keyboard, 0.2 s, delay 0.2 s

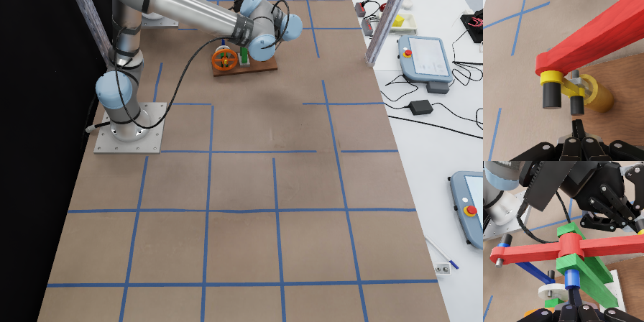R 19 828 1069, -46 61 65, 86 50 13, 1. L 86 905 1194, 50 75 -43, -86 50 -13, 0. Camera 1018, 0 86 51, 100 0 0

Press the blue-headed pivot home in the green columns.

R> s2 x1
